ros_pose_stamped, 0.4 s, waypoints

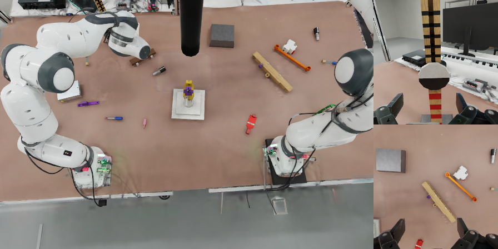R 573 -532 459, -1 0 -100, -4 -100 0, 83. L 697 372 239, 76 58 -29, 60 -80 -2, 84. Camera -177 11 1164, 29 -1 -96, -6 -100 0
right_pose: {position: {x: 0.5728, y: -0.5322, z: 0.4589}, orientation: {x: -1.000, y: 0.018, z: 0.005, w: 0.000}}
right_gripper: {position: 0.0833}
left_pose: {position: {x: 0.6971, y: 0.3724, z: 0.2387}, orientation: {x: -0.762, y: -0.250, z: -0.564, w: 0.196}}
left_gripper: {position: 0.0838}

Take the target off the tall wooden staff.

left_pose: {position: {x: 0.7046, y: 0.3732, z: 0.2522}, orientation: {x: -0.751, y: -0.252, z: -0.578, w: 0.196}}
